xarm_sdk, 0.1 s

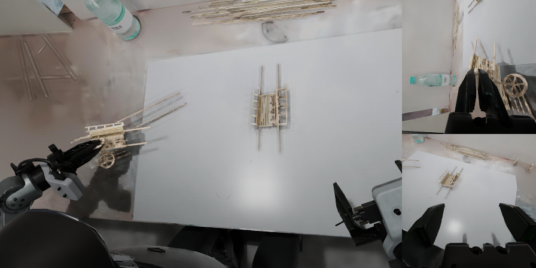R 175 -273 179, 74 34 -58, 41 -91 -2, 82. L 215 220 129, 62 -62 -49, -62 -1 -78, 4. Camera 145 -187 685, 16 31 -94, 7 -95 -30
right.set_servo_cartesian([175.1, -273.4, 179.4, -178.5, -54.7, 22.7])
right.set_gripper_position(850)
left.set_servo_cartesian([214.8, 220.2, 129.3, -121.8, -22.9, -121.4])
left.set_gripper_position(44)

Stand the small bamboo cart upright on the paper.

right.set_servo_cartesian([177.8, -247.0, 187.5, -173.9, -61.6, 26.1])
left.set_servo_cartesian([213.2, 206.3, 143.7, -119.5, -30.3, -126.2])
left.set_gripper_position(0)
